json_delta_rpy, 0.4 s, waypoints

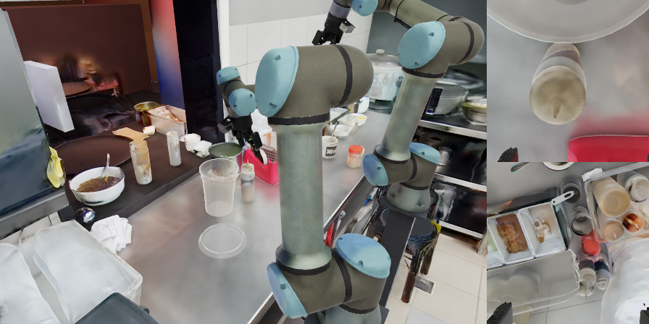R 506 -493 487, 36 -11 -93, 30 95 0, 87. L 524 13 201, -8 -28 -96, 96 -28 0, 87. Camera -100 873 732, 53 -70 -48, -80 -61 0

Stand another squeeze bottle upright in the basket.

{"right": {"position": {"x": 0.0, "y": 0.0, "z": -0.2}, "rotation": {"roll": 0.0, "pitch": 0.0, "yaw": 0.1}}, "left": {"position": {"x": -9.8, "y": 36.6, "z": -2.4}, "rotation": {"roll": 0.1, "pitch": 0.3, "yaw": -1.0}, "grip": 1.00}}
